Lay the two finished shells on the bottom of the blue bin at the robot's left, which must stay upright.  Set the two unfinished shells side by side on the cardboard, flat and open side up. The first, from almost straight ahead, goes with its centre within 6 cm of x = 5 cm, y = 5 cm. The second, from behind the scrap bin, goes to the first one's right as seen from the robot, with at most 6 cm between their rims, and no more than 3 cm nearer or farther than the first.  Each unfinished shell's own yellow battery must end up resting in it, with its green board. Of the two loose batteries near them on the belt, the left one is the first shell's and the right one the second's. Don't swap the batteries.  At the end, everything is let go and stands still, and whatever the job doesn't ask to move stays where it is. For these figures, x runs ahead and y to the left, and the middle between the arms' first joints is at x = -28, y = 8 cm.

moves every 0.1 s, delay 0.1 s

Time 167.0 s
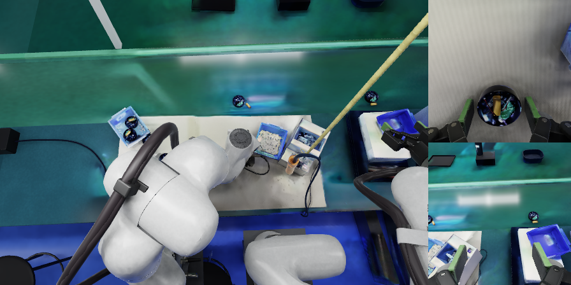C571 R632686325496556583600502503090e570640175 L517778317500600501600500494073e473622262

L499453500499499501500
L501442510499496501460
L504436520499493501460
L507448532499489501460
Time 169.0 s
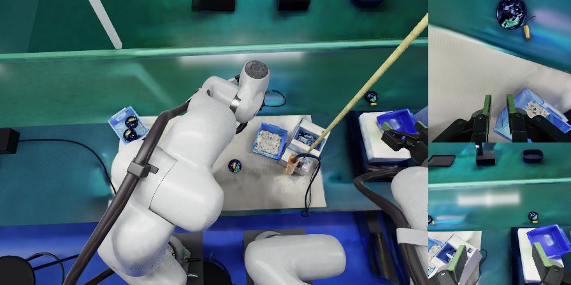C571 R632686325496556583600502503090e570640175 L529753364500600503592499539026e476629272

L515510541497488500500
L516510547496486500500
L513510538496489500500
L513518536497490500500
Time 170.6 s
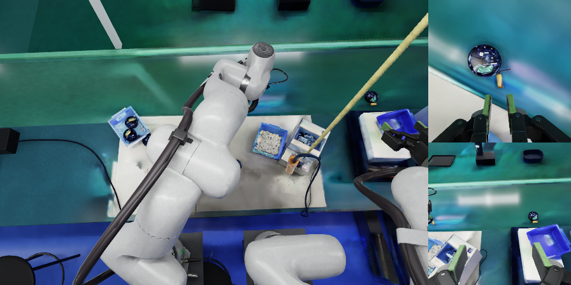C571 R632686325496556583600502503090e570640175 L535765386498600502582500557026e485649288

L500515502498498499500
L500512502498498499500
L501510503498498498500
L501508503498498498500
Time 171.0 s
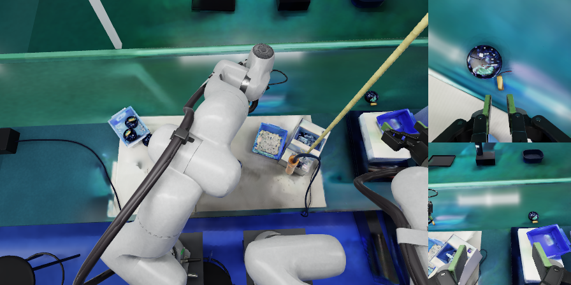C571 R632686325496556583600502503090e570640175 L535767386498600501582501557026e486650289

L501508503498498498500
L501508503498498498500
L501507503
L501506502
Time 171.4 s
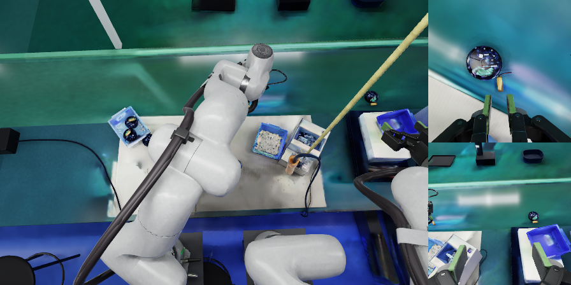C571 R632686325496556583600502503090e570640175 L535768387499600501581500558026e486651289

L502503500
L503500499
L502498498
L501498498
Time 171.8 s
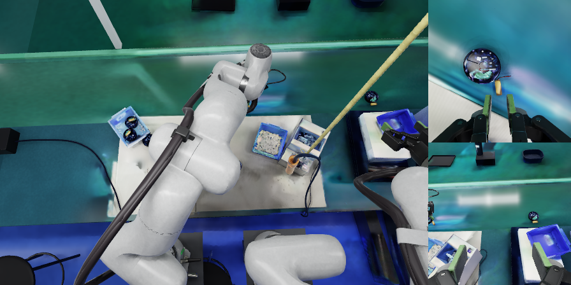C571 R632686325496556583600502503090e570640175 L535769388500600500581500559026e486653290

L499498497
L498499498
L498499498
L498499498
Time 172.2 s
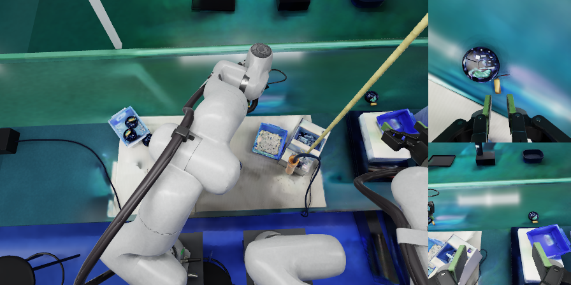C571 R632686325496556583600502503090e570640175 L535769387500600500581500559026e486653291

L499499499
L499499499
L499498499
L499505499
L499512499500499500500
L499518499
L499522499500498500500
L500523500
L502518502502497500500
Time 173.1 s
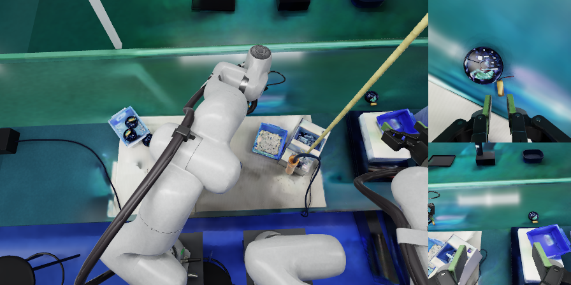C571 R632686325496556583600502503090e570640175 L534773386499600498581502559026e486654291

L503515504502497499500
L504514505503497499500
L504514506503497499500
L504513506503497499500
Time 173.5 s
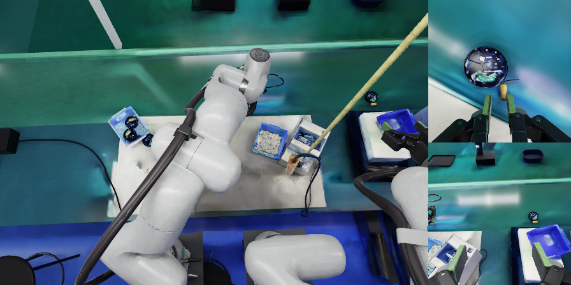C571 R632686325496556583600502503090e570640175 L534775385499600497580503559026e486655292

L505513506503497499500
L505513507504497499500
L505511507504497499500
L505509507504497499500
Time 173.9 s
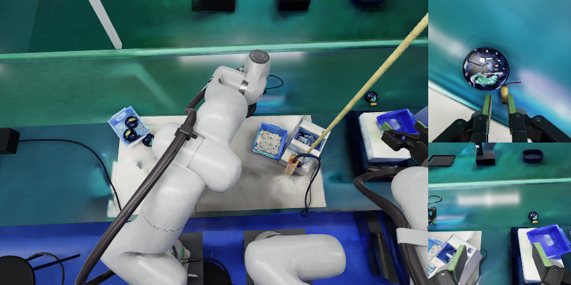C571 R632686325496556583600502503090e570640175 L534778385498600497580503560026e487656292

L505507507503497499500
L504507506503498499500
L504507506503498499500
L504507506503498499500
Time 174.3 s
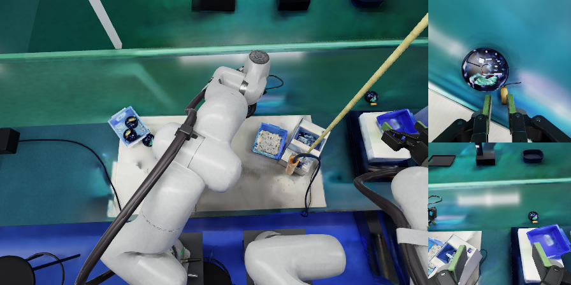C571 R632686325496556583600502503090e570640175 L534778385499600497580503560026e487656292

L504507505503498499500
L503505504
L502502502
hold
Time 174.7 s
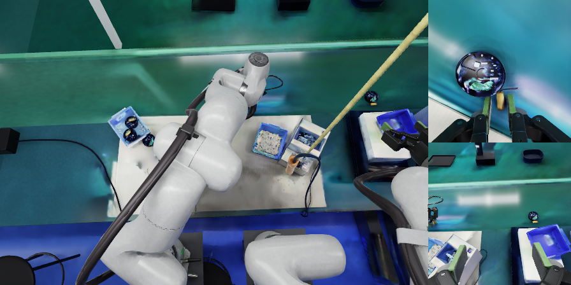C571 R632686325496556583600502503090e570640175 L535780387500600500579500562026e487658293

hold
hold
hold
hold
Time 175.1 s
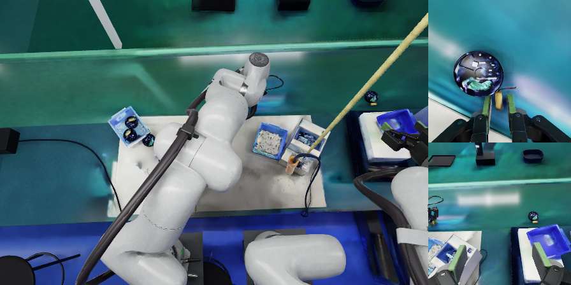C571 R632686325496556583600502503090e570640175 L535780387500600500579500562026e487658293

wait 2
L499499500500500501475
L499499500500500501475
L499500500500500501478
L499500500500500500489
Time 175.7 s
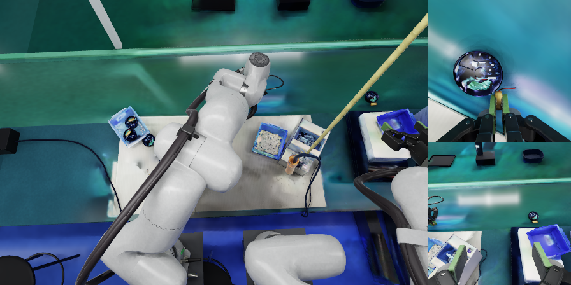C571 R632686325496556583600502503090e570640175 L535780387500600500579500562010e487658293

L499500500499500500491
L499500500499500500491
L499500500499500500491
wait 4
L499493500
L499485500
L497474501
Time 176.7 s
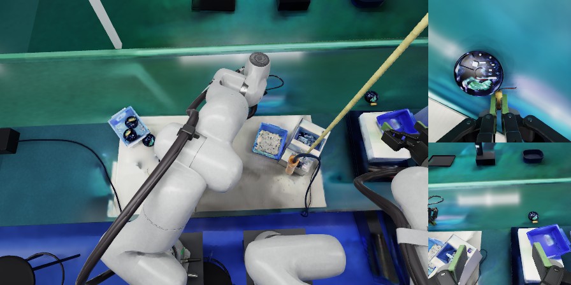C571 R632686325496556583600502503090e570640175 L535779387500600500578500562010e487657292

L494465501
L486466503
L480470504
L476478504
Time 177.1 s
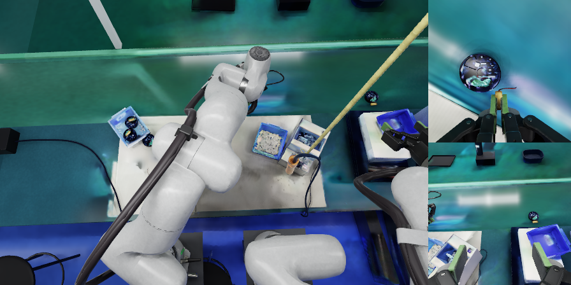C571 R632686325496556583600502503090e570640175 L533772390499600501578500563010e486655292

L480486501
L483491499
L486493497
L487493496
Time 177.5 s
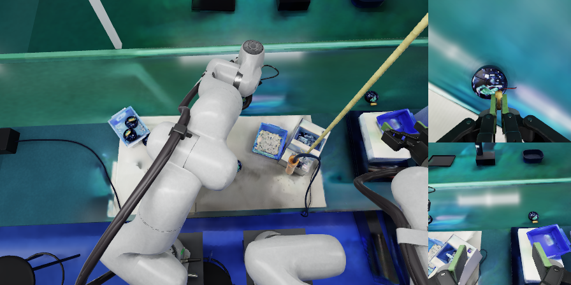C571 R632686325496556583600502503090e570640175 L528770392499600501577500563010e484654293

L487493496
L488493496
L488493496
L488493496
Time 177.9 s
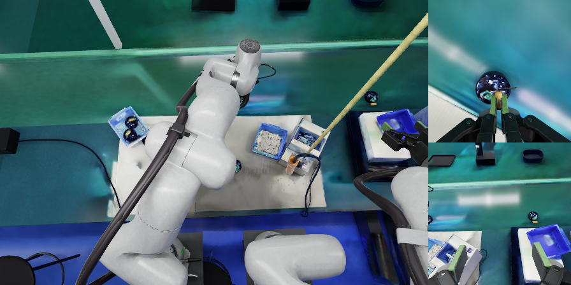C571 R632686325496556583600502503090e570640175 L526770393499600501577500563010e483654293

L489493495
L492493494
L494493492
L496493492
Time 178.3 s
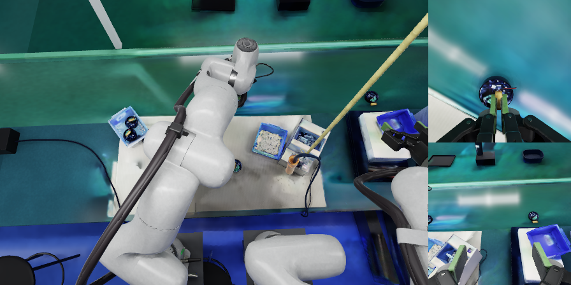C571 R632686325496556583600502503090e570640175 L524770394499600501577500563010e482654293

L496493491
L496493491
L496494492
L497495493
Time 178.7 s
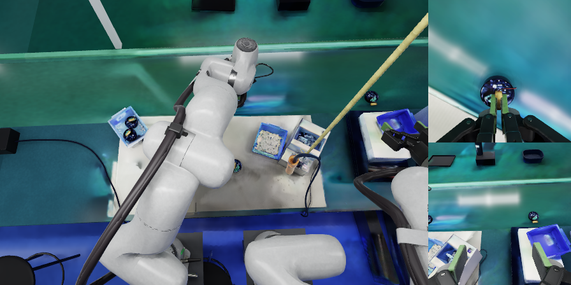C571 R632686325496556583600502503090e570640175 L523769394499600500578501562010e482653293

L498497495
L500499497
L501500498
L502501500
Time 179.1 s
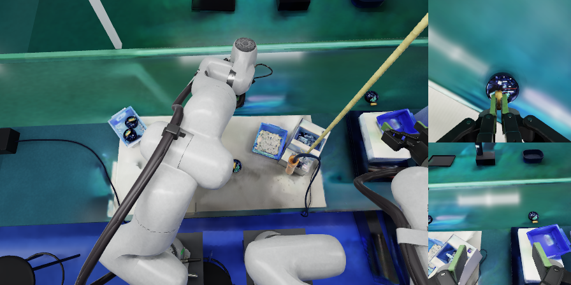C571 R632686325496556583600502503090e570640175 L522768392499600500579501562010e481651292

L503502501
L502501502
L502501503
L501501503
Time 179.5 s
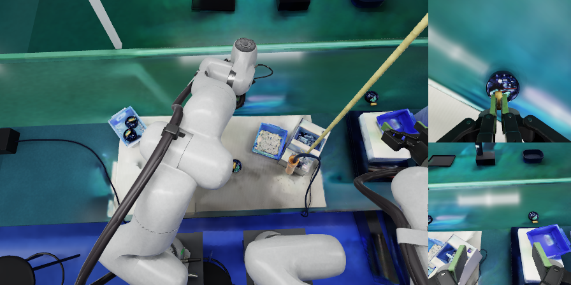C571 R632686325496556583600502503090e570640175 L523768391500600499579501562010e481651292

L501501503
L501501503
L501501503
L502506503
L502512503
L502516503
L501519504
L502519505
L502514506
L502513506
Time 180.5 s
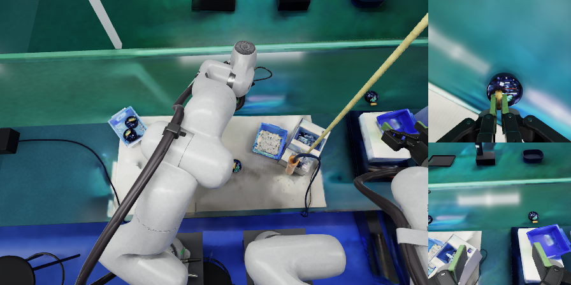C571 R632686325496556583600502503090e570640175 L522772391499600498579502562010e481652293

L503512507
L503511507
L503512507
L503511507
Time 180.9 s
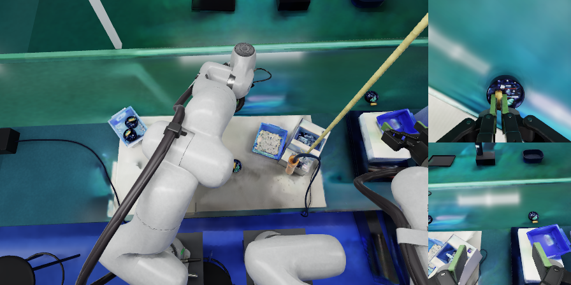C571 R632686325496556583600502503090e570640175 L522774391499600498579502562010e482654293

L503509507
L503507507
L503506508
L503505508
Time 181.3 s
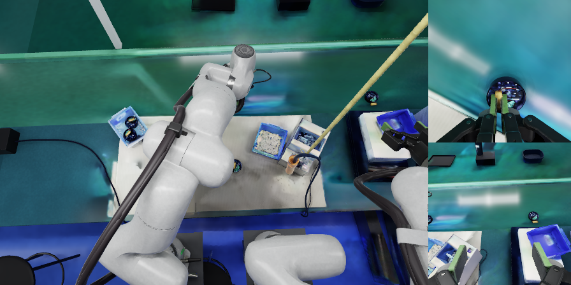C571 R632686325496556583600502503090e570640175 L522775391499600499579501562010e482655294

L503505507
L502504505
L502502503
hold
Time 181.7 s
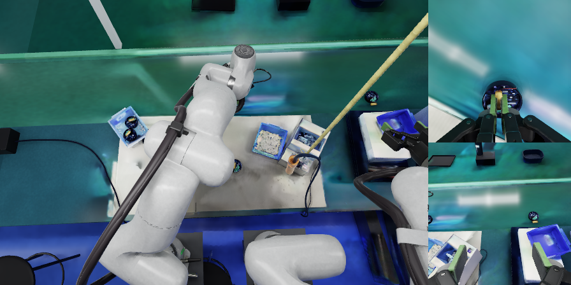C571 R632686325496556583600502503090e570640175 L523777392500600500579501562010e482656294

hold
hold
L499499498
L499499498
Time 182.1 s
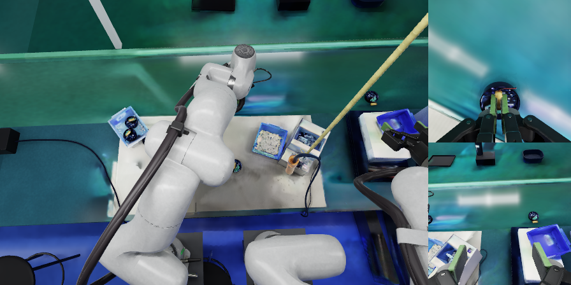C571 R632686325496556583600502503090e570640175 L523777393500600500579500562010e482656295

L499499498
L499499498
L499499498
L499499498
L499499498
L499499498500500500514
L499499498500500500505
L499499498500500500505
L499499498500500500495
